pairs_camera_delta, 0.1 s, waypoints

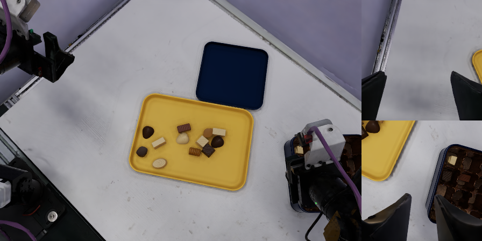R 239 106 585, -10 -40 91, 96 -27 -1, 30. L -272 -157 613, 45 -56 69, 86 49 -16, 86. Camera 762, -2 -28 -96

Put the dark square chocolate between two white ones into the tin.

R: position x=-68 y=-20 z=+38 rotation rx=-4.4 ry=-5.4 rz=-14.3 grip=-1 | L: rotation rx=+0.1 ry=+0.2 rz=+0.3 grip=+1
